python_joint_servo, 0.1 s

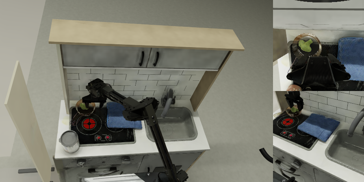R joints 31 47 -22 -2 57 31, 389 237 64, 12 4 -99, 2 -100 -4, 48. Camera -198 252 887, 61 -20 -76, -12 -98 15
arm.servo_j([0.541, 0.827, -0.380, -0.034, 0.997, 0.547])
arm.gripper.move(0.048)

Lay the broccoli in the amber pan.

arm.servo_j([0.513, 0.776, -0.301, -0.015, 0.962, 0.523])
arm.gripper.move(0.050)
